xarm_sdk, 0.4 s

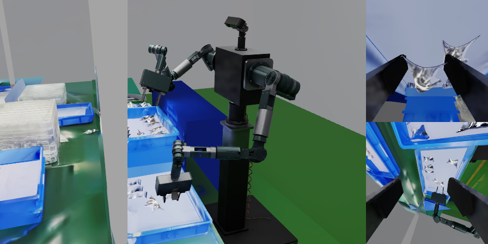R 511 -25 424, 39 30 -87, -92 13 -37, 70. L 529 368 77, -1 -42 -91, 100 -6 1, 54. Camera 947 1675 949, -32 -88 -34, -94 34 0
right.set_servo_cartesian([510.5, -24.7, 424.2, -157.2, 19.2, -89.9])
right.set_gripper_position(740)
left.set_servo_cartesian([528.8, 367.9, 76.6, 179.3, 24.9, 86.5])
left.set_gripper_position(577)

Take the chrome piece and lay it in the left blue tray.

right.set_servo_cartesian([510.5, -24.7, 424.0, -157.2, 19.2, -89.8])
left.set_servo_cartesian([514.6, 411.0, 53.3, 180.4, 24.8, 87.7])
left.set_gripper_position(142)
